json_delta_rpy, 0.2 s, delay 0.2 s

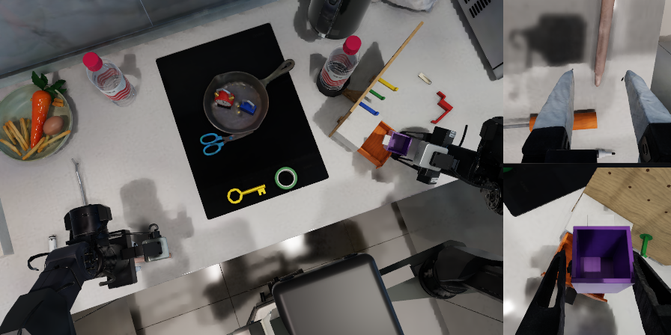R 267 -321 167, 67 47 -58, 73 -58 36, 40. L 266 283 70, -7 -6 -100, -98 17 6, 35. Camera 230 24 906, 15 -6 -99, -38 -93 0

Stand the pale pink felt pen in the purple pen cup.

{"right": {"position": {"x": 17.5, "y": -16.9, "z": -6.2}, "rotation": {"roll": 3.6, "pitch": 1.1, "yaw": -3.3}, "grip": 0.00}, "left": {"position": {"x": 1.7, "y": -1.5, "z": -0.1}, "rotation": {"roll": -0.1, "pitch": -0.1, "yaw": 0.0}, "grip": 0.34}}
